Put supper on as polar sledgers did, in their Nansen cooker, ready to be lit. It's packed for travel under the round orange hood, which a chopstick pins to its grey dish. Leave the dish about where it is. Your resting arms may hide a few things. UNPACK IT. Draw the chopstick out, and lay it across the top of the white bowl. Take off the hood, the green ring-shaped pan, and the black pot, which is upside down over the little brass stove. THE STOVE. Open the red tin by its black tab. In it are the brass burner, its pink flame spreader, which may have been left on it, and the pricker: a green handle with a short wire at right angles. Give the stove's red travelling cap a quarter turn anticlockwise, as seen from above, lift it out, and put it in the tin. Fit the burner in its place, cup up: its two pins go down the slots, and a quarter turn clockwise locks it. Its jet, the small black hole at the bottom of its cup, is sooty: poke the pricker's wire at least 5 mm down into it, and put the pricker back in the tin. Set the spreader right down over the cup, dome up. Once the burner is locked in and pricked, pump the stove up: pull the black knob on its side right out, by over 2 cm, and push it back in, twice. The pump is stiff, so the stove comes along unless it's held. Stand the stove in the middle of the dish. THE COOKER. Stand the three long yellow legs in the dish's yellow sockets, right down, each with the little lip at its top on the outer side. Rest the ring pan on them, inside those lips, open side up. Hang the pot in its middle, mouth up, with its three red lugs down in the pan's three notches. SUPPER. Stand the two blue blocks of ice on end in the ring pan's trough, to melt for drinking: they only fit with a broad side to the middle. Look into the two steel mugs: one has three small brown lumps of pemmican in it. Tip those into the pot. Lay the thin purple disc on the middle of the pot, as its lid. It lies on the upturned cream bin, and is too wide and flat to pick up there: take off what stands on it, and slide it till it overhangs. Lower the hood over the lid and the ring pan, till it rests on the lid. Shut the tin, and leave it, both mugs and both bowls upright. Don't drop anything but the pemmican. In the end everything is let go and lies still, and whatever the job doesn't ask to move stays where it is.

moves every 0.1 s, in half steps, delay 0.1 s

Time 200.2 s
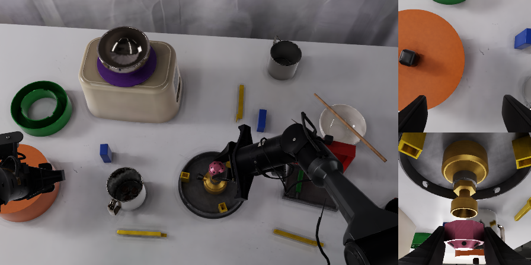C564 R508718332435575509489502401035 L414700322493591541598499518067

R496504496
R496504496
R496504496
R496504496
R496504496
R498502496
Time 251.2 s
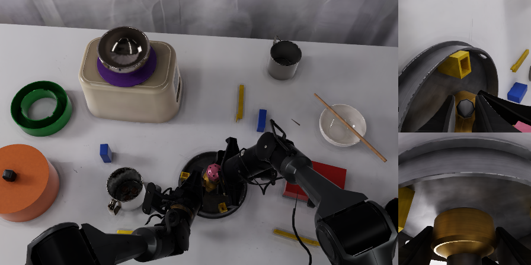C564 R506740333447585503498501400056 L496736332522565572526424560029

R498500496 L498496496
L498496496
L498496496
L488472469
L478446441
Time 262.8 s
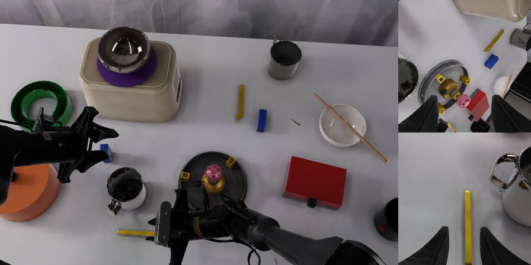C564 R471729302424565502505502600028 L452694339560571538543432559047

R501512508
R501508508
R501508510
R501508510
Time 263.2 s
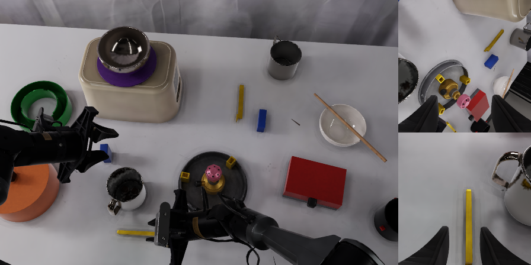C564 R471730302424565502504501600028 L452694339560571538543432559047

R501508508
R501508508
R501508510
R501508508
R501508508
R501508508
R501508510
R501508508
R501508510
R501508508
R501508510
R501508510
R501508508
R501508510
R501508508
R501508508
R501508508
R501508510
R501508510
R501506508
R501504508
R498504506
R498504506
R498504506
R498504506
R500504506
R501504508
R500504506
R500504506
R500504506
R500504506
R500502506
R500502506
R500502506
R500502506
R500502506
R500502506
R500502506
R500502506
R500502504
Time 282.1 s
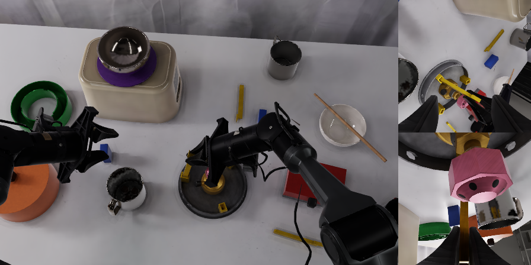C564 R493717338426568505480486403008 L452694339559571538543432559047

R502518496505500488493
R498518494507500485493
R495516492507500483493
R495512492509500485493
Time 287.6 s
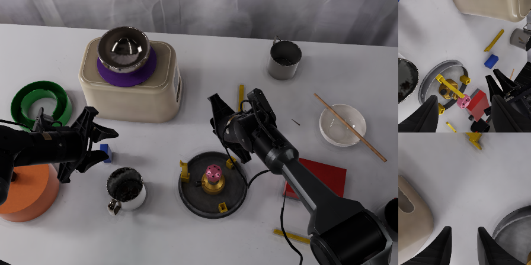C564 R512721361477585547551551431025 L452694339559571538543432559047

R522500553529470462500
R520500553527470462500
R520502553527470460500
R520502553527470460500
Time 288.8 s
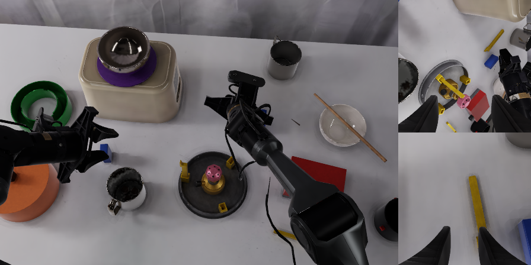C564 R524728382501574567597517480025 L452694339559571538543432559047

R510496529511486481500
R508496526509488485500
R505498522507490489500
R505502522507490489500
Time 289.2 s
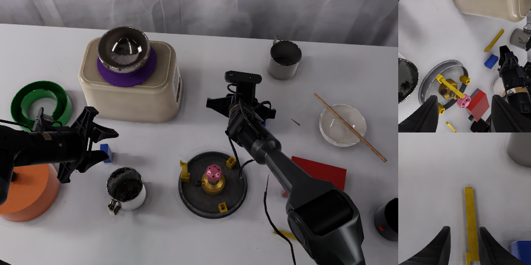C564 R525730385503572569599508487025 L452694339559571538543432559047

R507504522507490489500
R507502522507490489500
R505502522507492489500
R505496518507494491500
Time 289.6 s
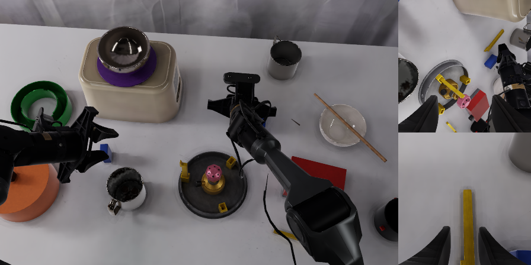C564 R526732387504571570600504491025 L452694339559571538543432559047

R503492514506496496500
R501490512506496498500
R501490510
R501490510
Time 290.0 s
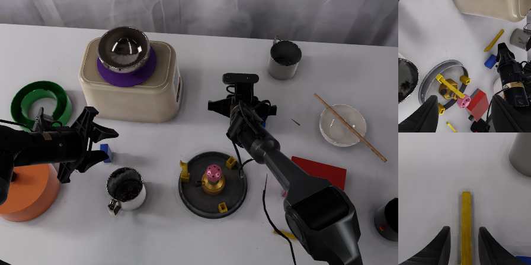C564 R526733388504571571600502493025 L452694339559571538543432559047

R501490508
R501492508
R503492508
R503492508
R501492508
R501492508
R503492508
R503492508
R503492508
R503492508
R504522506
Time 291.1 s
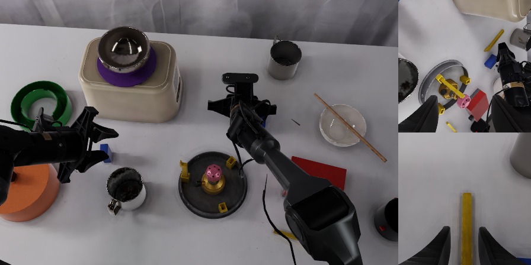C564 R526732388504570571600501493025 L452694339559571538543432559047

R504552504
R504556500
R504556498
R504544498
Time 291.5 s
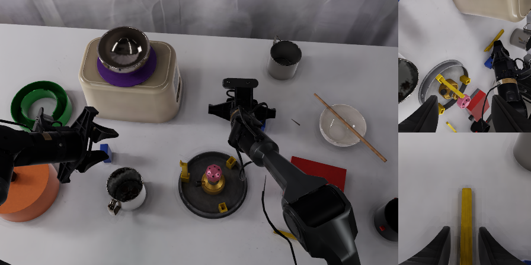C564 R527740388504569572600501493025 L452694339559571538543432559047

R502526500
R502514500
R502506500
hold
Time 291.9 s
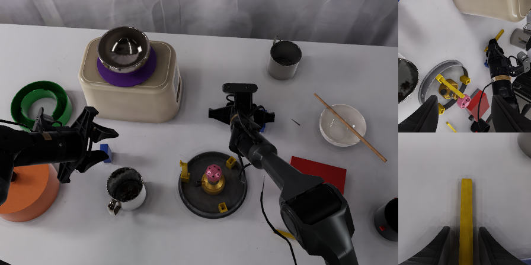C564 R527743388503569572600502494025 L452694339559571538543432559047

R502502500498500500474
R502504500498500500474
R502504500498500500488
R502502500500502500489
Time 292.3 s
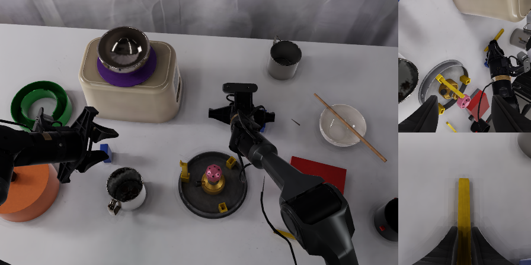C564 R527743388503569572600502494011 L452694339559571538543432559047

R502502500500502500489
R502504500500502500489
R502482498
R502460498
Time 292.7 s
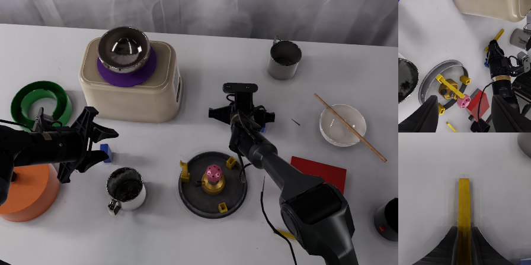C564 R527743388503569572600502493011 L452694339559571538543432559047

R502442498
R502424500
R500436502
R500456504
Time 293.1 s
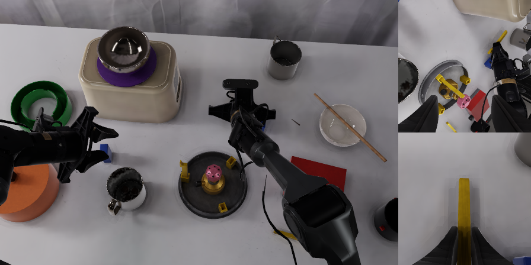C564 R526736388503570572600502494011 L452694339559571538543432559047

R502474502
R502482502
R502480502
R502480502
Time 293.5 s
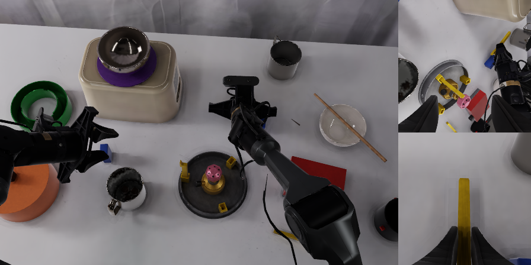C564 R527735388504570571600502494011 L452694339559571538543432559047

R502482502
R502480502
R502480502
R502482502
R502480502
R502480502
R502480502
R501476492499510512490
R499472482494518526490
R498472474492526537490
R500478468489528539490
R500484466489530541490
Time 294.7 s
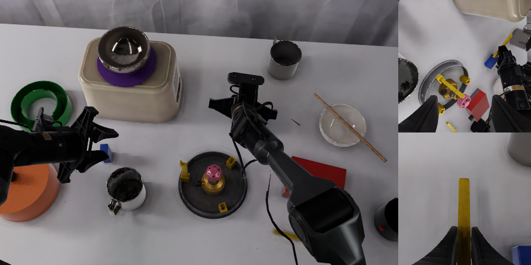C564 R526731385500572569597517482011 L452694339559571538543432559047

R500484466487530541490
R500484466487530541490
R498482466487530541490
R498484466487532539490
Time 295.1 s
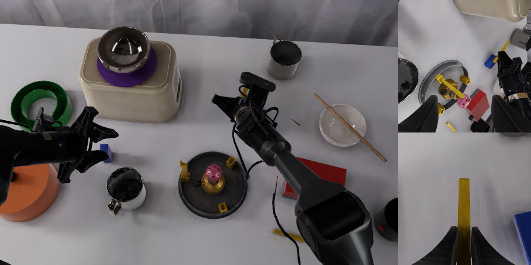C564 R525729379495577564587535465012 L452694339559571538543432559047

R498484466487532539490
R498484466487532539490
R498484466487530539490
R500484468487530539490
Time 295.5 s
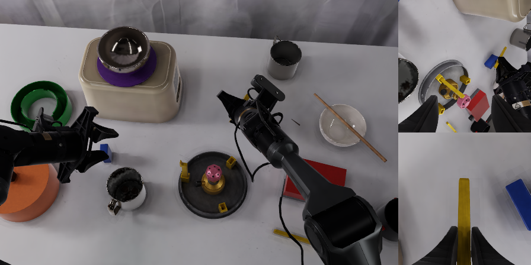C564 R525727374489579560570549448012 L452694339559571538543432559047

R498484468485530539490
R498482468485532539490
R496482466485532539490
R496484466485532539490
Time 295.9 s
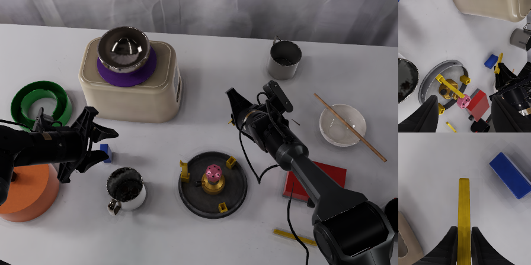C564 R524725369483581556549557434012 L452694339559571538543432559047

R496486466485532537490
R496484466483532537490
R496484466483532539490
R496482466483532539490
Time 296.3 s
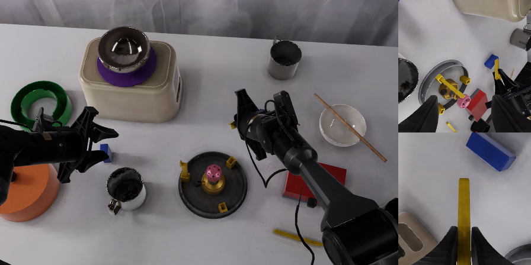C564 R523723364476582553525558422012 L452694339559571538543432559047

R496484466483532537490
R496484468483530537490
R496484468483532537490
R496484466481532537490
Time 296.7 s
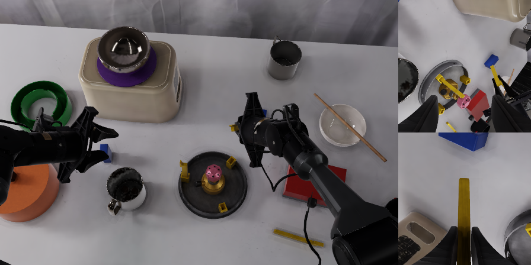C564 R522720359469581550499552415012 L452694339559571538543432559047

R494484466481532537490
R494484466481532537490
R496484466481532537490
R496484466481532537490
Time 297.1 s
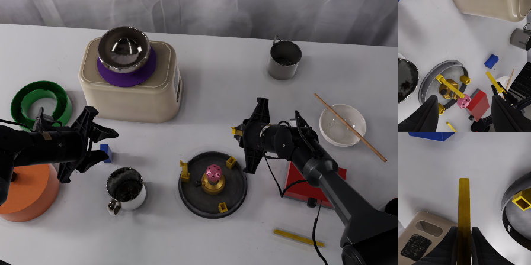C564 R521718354462579548474541412012 L452694339559571538543432559047

R496484468481532537490
R494484468479532538490
R494482470479532538490
R496488478486522525490
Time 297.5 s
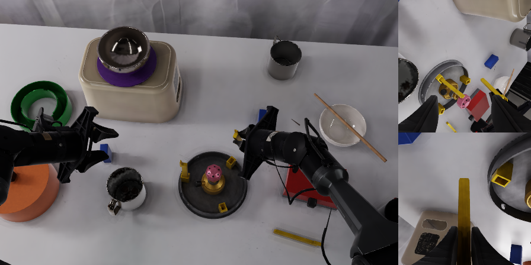C564 R521715349456576547453525415012 L452694339559571538543432559047

R496488478486520523490
R496490478485518521490
R496490478486520523490
R497494482489514519490
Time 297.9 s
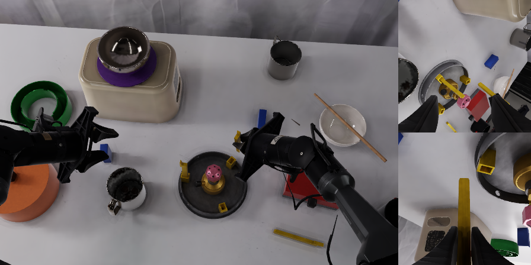C564 R520714346452574547442514419012 L452694339559571538543432559047

R497500484489512517490
R497506484489512515490
R497508484489512517490
R497506486493512515490
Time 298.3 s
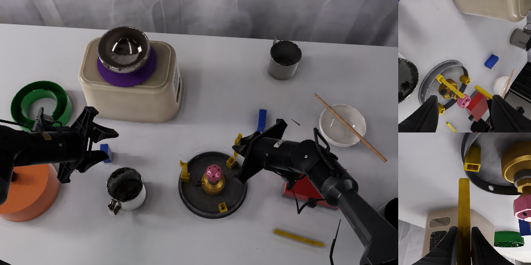C564 R520714344450573546436504423012 L452694339559571538543432559047

R497502492497508508490
R500498498500504504490
R500496500
R500496498
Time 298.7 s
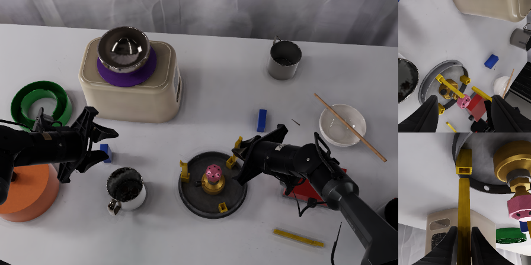C564 R519715343448572546434501425012 L452694339559571538543432559047

hold
hold
hold
R510524503497502516490
R521552509496500528490
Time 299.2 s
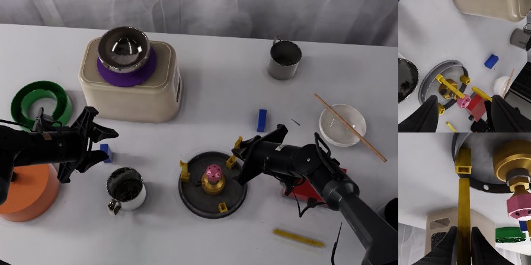C564 R520715343447571546434500425012 L452694339559571538543432559047

R523560510496498530490
R496518502497498518490
R468466496498498506490
R466466496497498510490
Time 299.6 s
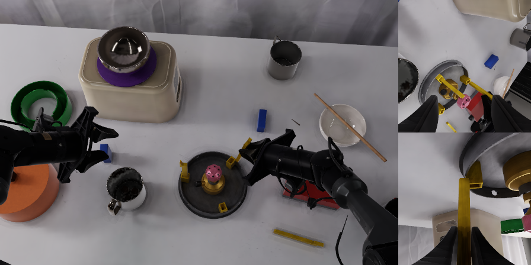C564 R523720345441566547432492427012 L452694339559571538543432559047

R472480502497496518490
R484502501499496516490
R490514501499496512490
R494524496496498506490
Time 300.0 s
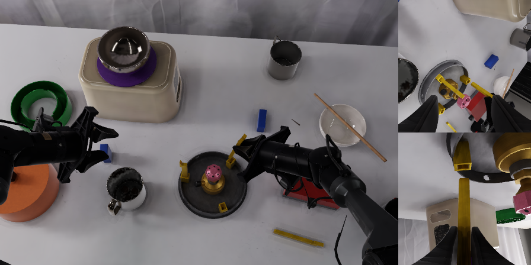C564 R520717346437561547434488426012 L452694339559571538543432559047

R496528494494498504490
R495528492494498502490
R497526492
R497524490
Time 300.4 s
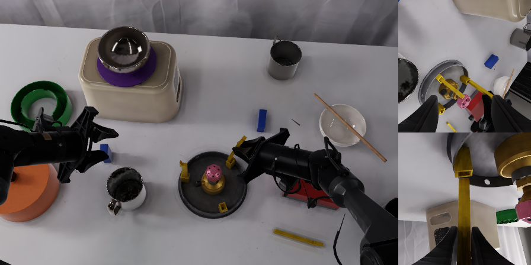C564 R520720345436561547434488426012 L452694339559571538543432559047

R499522492
R502518494
R504518494
R508518493
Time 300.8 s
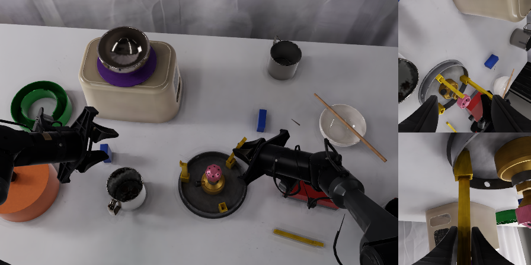C564 R520720345436561547434488426012 L452694339559571538543432559047

R508518493
R508518495
R510516495
R510516497
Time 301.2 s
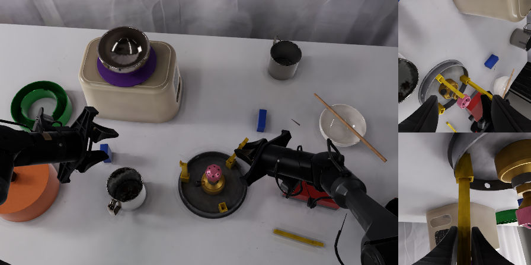C564 R521720345435560546434486426012 L452694339559571538543432559047

R510516497
R506518498498498494490
R500520498497498488490
R496520498499500484490
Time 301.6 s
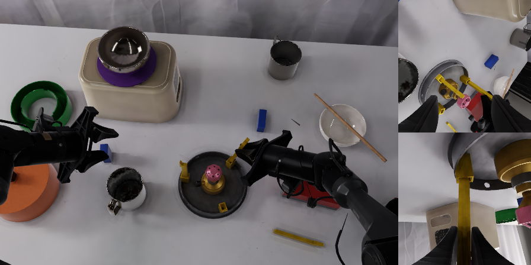C564 R521720345435560546435487425012 L452694339559571538543432559047

R492520499499500482490
R490518499499500480490
R490518499498500478490
R494514500499500484490
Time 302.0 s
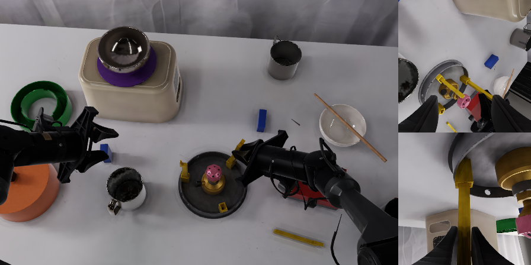C564 R519723345441567546434493425012 L452694339559571538543432559047

R494512500499500484490
R490510501501500484490
R490510501501500486490
R494508500499500490490
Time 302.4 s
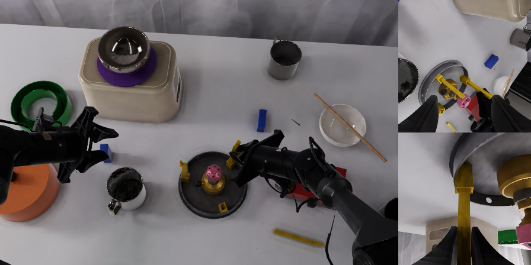C564 R518724345447571546433499426012 L452694339559571538543432559047

R496504500
hold
R496502500
R496502500
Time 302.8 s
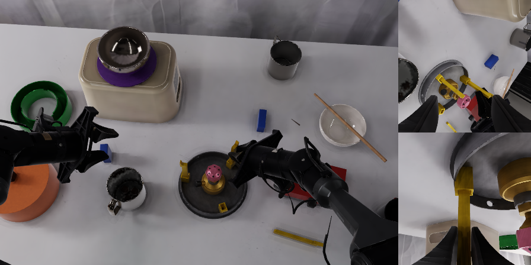C564 R518724345448572546433499426012 L452694339559571538543432559047

R496502500
R496502500
R496502500
hold
